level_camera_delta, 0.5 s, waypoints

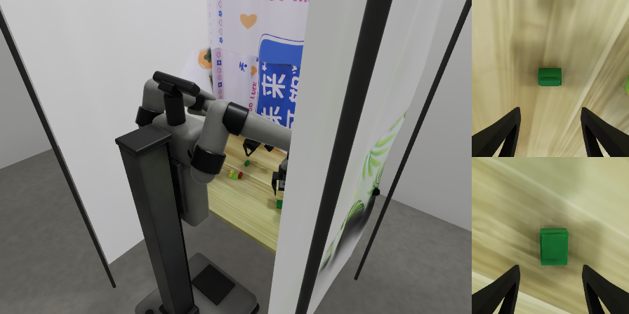R 206 847 946, -4 98 -18, -98 0 19, 56. L 76 822 1248, -19 97 12, -49 1 -87, 54. Camera 912, 0 56 83, 100 0 0

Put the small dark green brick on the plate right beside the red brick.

R500500500501499499501 L471502515482499466501
